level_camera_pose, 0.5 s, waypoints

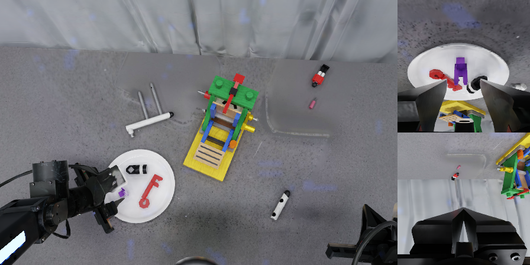R 277 494 20, 6 60 80, -100 0 7, 0. L -204 714 79, 41 87 27, -52 -2 85, 48. Camera 768, 0 95 31, 100 0 0
R569623255506560580400500507000 L449679270541587527448498585048

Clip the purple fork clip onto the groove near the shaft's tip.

R570623255507559580400500508000 L449679269542587526447500585048
